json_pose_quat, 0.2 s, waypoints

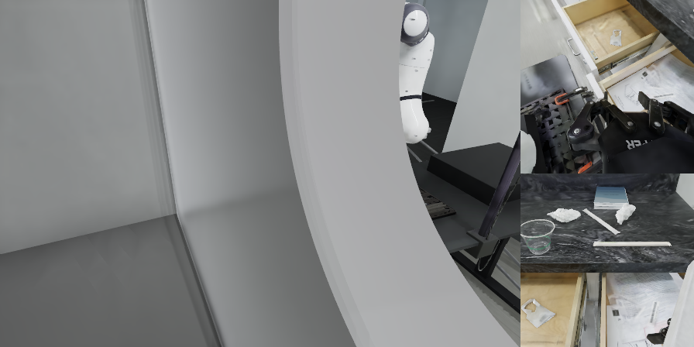R 305 6 -11, 28 53 -80, 89 -46 0, 70. Camera 842 876 685, -30 -82 -49, -94 35 0
{"arm": {"position": [0.305, 0.006, -0.011], "rotation": [0.162, -0.812, -0.493, -0.268], "gripper": 0.070}}

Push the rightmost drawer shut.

{"arm": {"position": [0.289, -0.030, -0.005], "rotation": [0.142, -0.819, -0.483, -0.275], "gripper": 0.071}}
